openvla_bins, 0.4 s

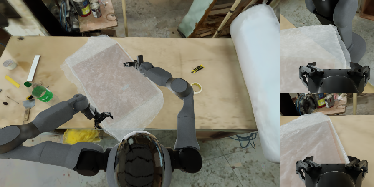R -106 -285 1262, -50 -35 79, 86 -31 40, 102. L -231 230 1041, 46 59 66, -73 68 -9, 102. Camera 1076, 1 -40 -92

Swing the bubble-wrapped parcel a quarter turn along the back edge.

119 129 128 130 125 124 255 138 130 129 125 129 123 254
